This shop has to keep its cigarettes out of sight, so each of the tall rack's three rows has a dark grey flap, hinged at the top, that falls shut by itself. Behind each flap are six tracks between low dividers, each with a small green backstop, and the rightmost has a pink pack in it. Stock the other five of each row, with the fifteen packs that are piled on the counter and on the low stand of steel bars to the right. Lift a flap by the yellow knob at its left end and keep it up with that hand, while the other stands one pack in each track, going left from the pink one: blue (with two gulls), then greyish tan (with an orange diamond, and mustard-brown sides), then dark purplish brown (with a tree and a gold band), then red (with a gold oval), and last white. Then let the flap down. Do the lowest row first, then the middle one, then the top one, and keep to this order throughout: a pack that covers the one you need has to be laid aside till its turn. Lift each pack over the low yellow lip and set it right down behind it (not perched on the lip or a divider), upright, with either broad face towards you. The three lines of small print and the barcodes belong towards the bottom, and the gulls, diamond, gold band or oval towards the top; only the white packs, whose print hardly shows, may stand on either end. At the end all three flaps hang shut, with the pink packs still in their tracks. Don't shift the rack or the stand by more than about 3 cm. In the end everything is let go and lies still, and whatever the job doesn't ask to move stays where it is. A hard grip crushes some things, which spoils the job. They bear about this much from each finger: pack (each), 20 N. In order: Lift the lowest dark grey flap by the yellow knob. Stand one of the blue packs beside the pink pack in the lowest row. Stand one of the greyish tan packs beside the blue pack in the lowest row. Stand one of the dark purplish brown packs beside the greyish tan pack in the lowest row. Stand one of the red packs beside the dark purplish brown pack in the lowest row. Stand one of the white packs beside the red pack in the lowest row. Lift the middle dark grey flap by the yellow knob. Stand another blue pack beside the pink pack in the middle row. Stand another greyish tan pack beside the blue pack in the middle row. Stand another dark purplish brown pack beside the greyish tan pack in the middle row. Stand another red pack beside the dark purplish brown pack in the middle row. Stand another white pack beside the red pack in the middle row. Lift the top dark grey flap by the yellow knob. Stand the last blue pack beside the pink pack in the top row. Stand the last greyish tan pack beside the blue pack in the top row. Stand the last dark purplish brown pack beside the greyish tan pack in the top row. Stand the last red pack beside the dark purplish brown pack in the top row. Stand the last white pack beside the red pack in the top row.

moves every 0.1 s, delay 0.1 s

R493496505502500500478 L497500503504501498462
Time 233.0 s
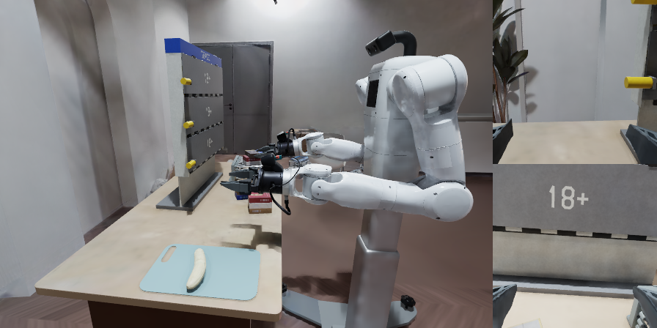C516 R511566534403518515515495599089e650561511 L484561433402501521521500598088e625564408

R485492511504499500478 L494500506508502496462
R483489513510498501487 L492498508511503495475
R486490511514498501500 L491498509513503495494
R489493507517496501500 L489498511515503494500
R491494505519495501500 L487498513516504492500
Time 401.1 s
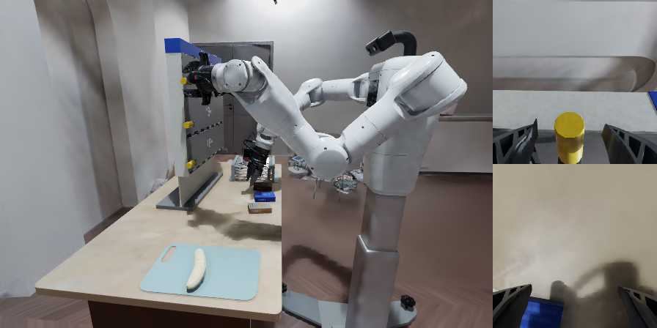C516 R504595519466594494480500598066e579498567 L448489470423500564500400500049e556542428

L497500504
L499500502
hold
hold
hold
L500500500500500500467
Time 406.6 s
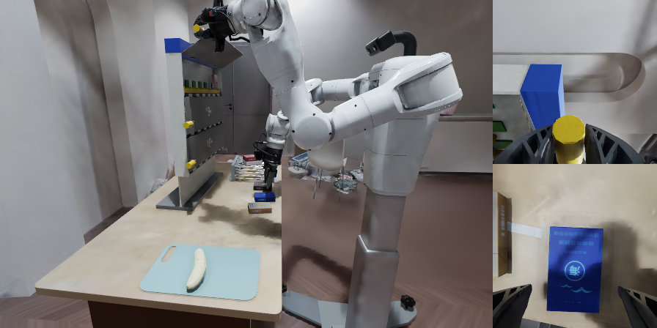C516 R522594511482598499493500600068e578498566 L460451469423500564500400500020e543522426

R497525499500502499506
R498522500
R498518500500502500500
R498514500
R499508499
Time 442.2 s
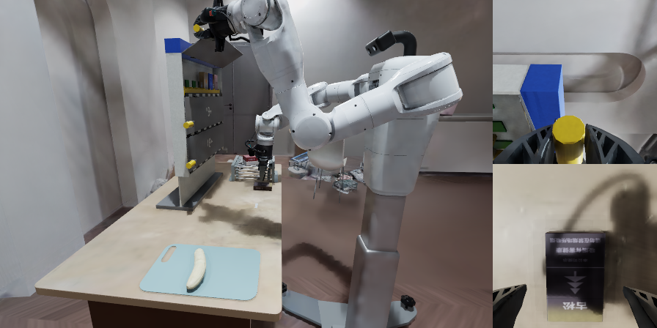C516 R520597543494600501514500599074e588501573 L460451469423500564500400500020e543522426

R500518500500500497500
R500514500499500497500
R500508500
R500507501
R500507500e495495497
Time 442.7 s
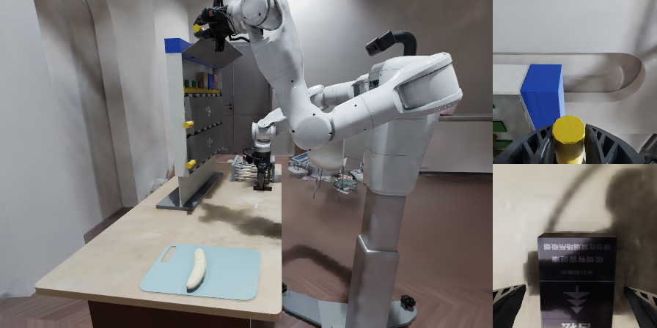C516 R520606543500600500514500599075e584505569 L460451469423500564500400500020e543522426

R501508500e494495497
R499505502
R498506501
R499507500
R500505500
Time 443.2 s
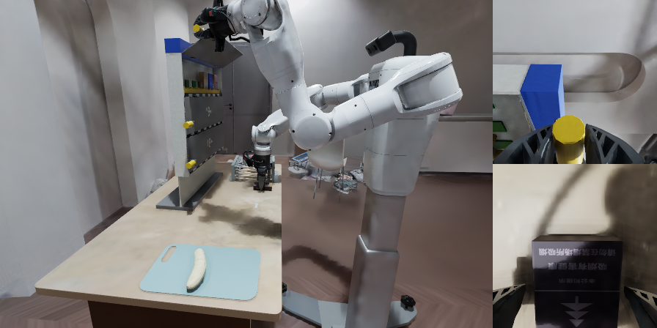C516 R520609543500600500513500599075e582505568 L460451469423500564500400500020e543522426

hold
hold
hold
R500499500500500500494
R500499500500500500494
R500500500500500500488
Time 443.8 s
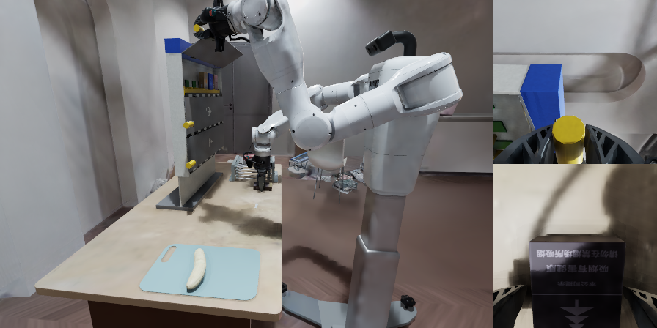C516 R520610543500600500513500599072e582505568 L460451469423500564500400500020e543522426

R500500500500500500488
R500499500500500500488
R500499500500500500488e497493499
R500500500500500500488e496492498
R499500500501500500488
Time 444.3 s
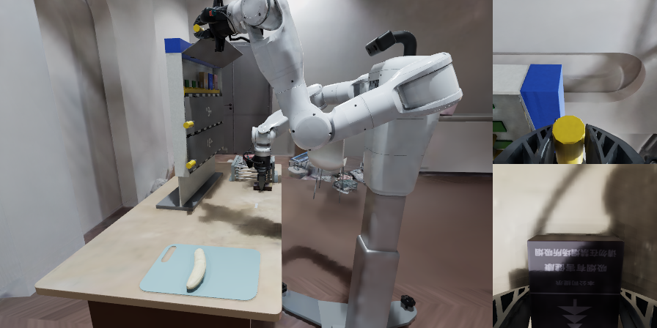C516 R520610543500600500514500599055e581504568 L460451469423500564500400500020e543522426

R500489500500500501494
R500479500500499501494
R498477502502495504494
R498482502503490507504
R500486502504487509500
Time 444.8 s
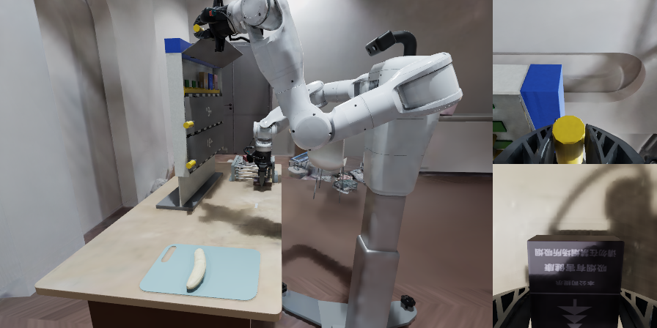C516 R520604543496600502508498600055e584500570 L460451469423500564500400500020e543522426

R501488501505485510500
R501489499505484510500
R503489499504484510500e514487509
R503489500505485509500e514486508
R503488502506485509500
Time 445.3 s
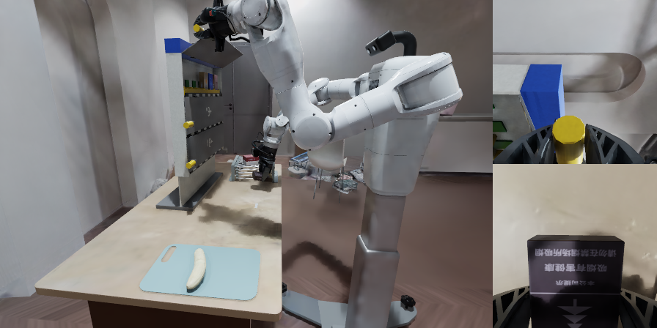C516 R519597544476597508481487597055e592496575 L460451469423500564500400500020e543522426

R502488500506484509500
R504488500506484508500
R503487499506484507500
R503487500507485507500
R503485500507485507500
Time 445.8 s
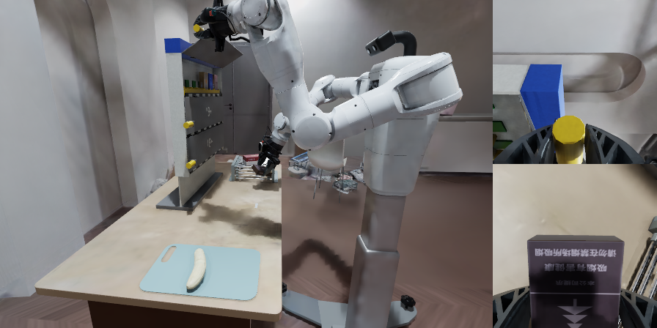C516 R518589545456589511457469585055e600493579 L460451469423500564500400500020e543522426

R504485499507484507500
R502483500508485507500
R503483500508485506500
R501481500509485506500
R501480500510485506500
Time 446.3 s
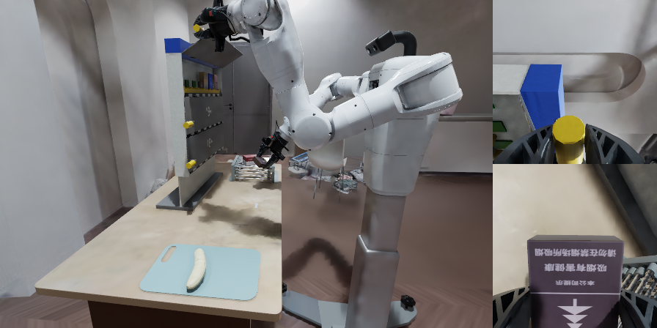C516 R516579545440580511442448563055e608491581 L460451469423500564500400500020e543522426

R500478499510485505500
R499478499510486505500
R497475499511487505500
R497475498512487505500
R494472497513487505500
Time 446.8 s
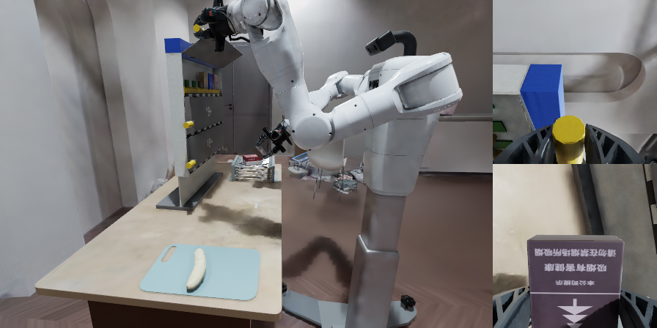C516 R514566545428569509437430533055e616488583 L460451469423500564500400500020e543522426

R494472497513487504500
R491469497513488504500
R490469496514488504500
R487467494515488504500
R486466493516489504500
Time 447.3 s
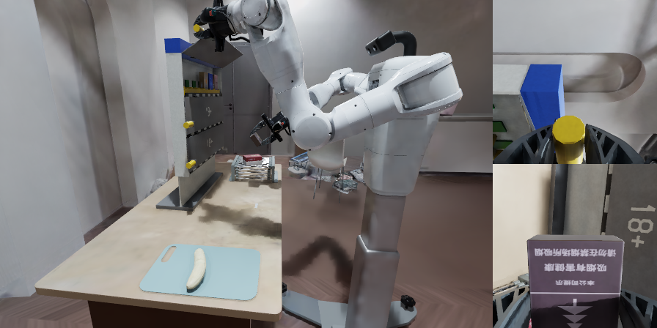C516 R508549544420559509441419499055e618483582 L460451469423500564500400500020e543522426

R483464493517490504500
R483465493517491503500
R481464493518492503500
R480464493518492504500
R478464493519493504500e484474487
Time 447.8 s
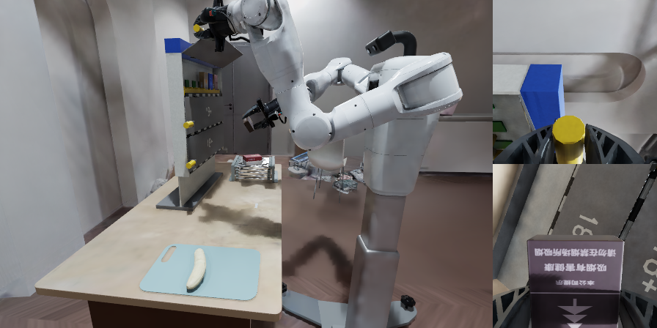C516 R498528539413548511452420465055e612471578 L460451469423500564500400500020e543522426

R478466495519494503500
R478466493519495503500
R478466495520496503500
R478467495520496503500
R478469496520497504500
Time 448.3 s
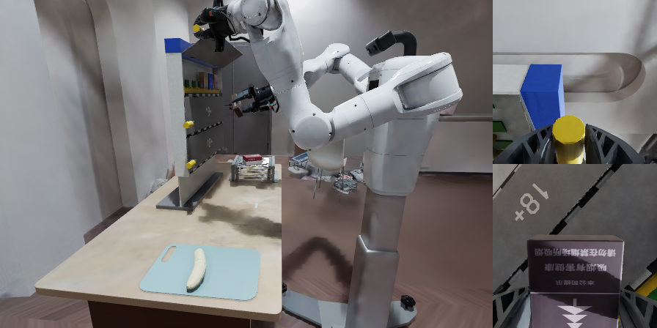C516 R487511535408537514463431438055e604459571 L460451469423500564500400500020e543522426

R479472497521498504500
R481474498521498503500
R482476500521498503500e490483479
R482476501521499504500e490486480
R484480502520499504500
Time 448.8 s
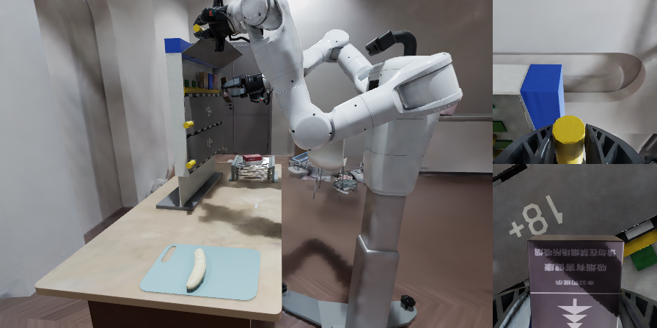C516 R475494529404520518475457413055e596448558 L460451469423500564500400500020e543522426

R485483502520499504500
R487484505520500504500
R487484505521500504500
R488485506519500504500
R489487507517501503500
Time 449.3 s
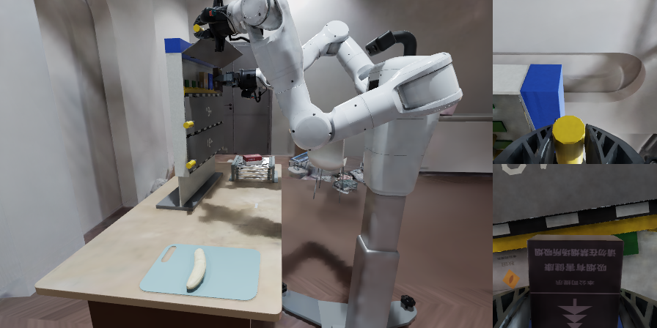C516 R467484526401505516483487402055e591442548 L460451469423500564500400500020e543522426

R491492509510502502500
R493495510505502500500
R493498511503502500500
R493497510503503500500
R494498510503503500500
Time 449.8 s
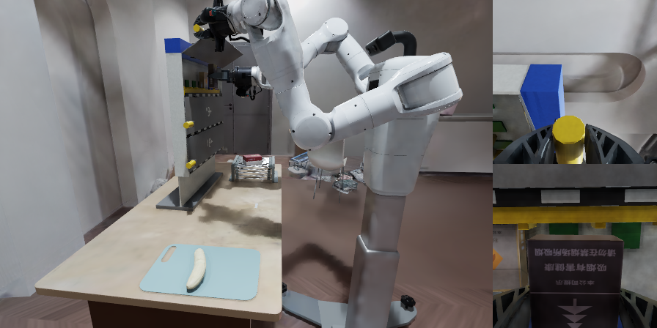C516 R463481525401500515485498401055e589441544 L460451469423500564500400500020e543522426

R495498510502502500500
R498499510
R500500510502503499500
R501500510502503499500
R501499510
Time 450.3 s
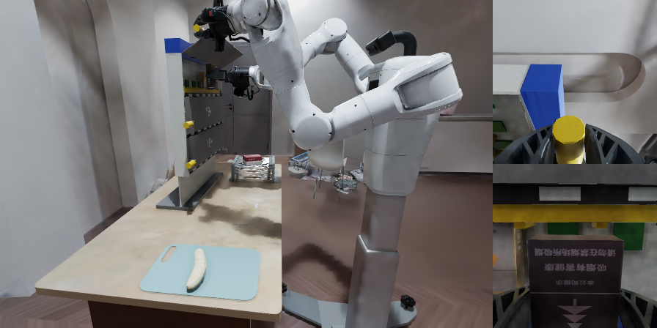C516 R461481525401500515485499401055e587441543 L460451469423500564500400500020e543522426

R501499510
R501499510
R500499507
R500499504
R500499503
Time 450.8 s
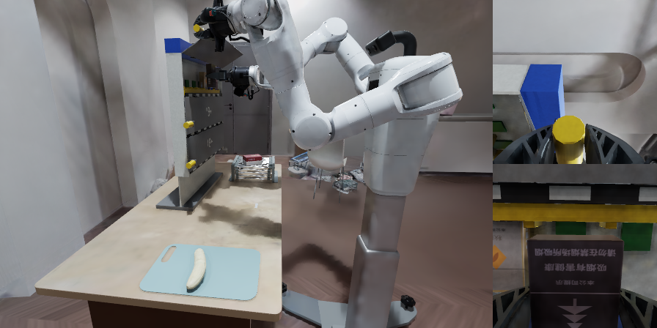C516 R461480527401500517483500401055e588441542 L460451469423500564500400500020e543522426

R500500502
hold
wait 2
R493500502
R486500503
R481501502
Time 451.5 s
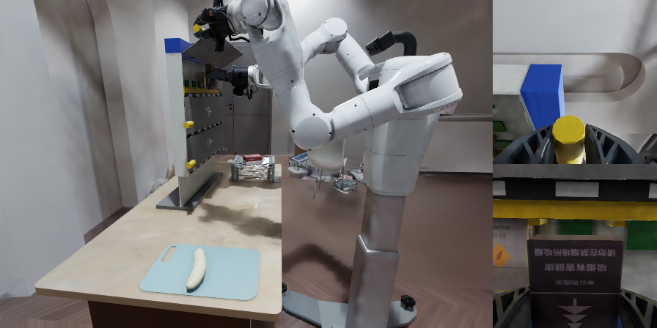C516 R459480529402500518482500402055e587442542 L460451469423500564500400500020e543522426

R478501502
R479501502
R481502502
R485502500
R487502500
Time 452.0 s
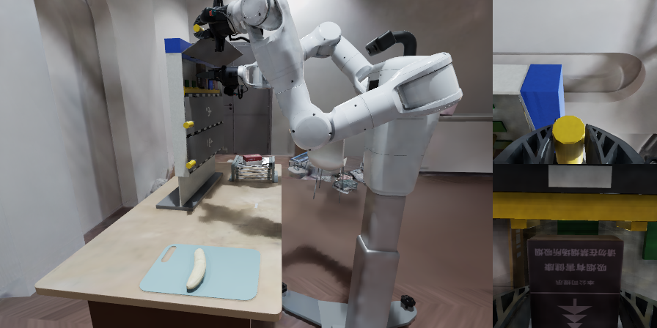C516 R450480531402500518482500402055e581446541 L460451469423500564500400500020e543522426

R491503499
R495505499
R498508498
R499510498
R499508498
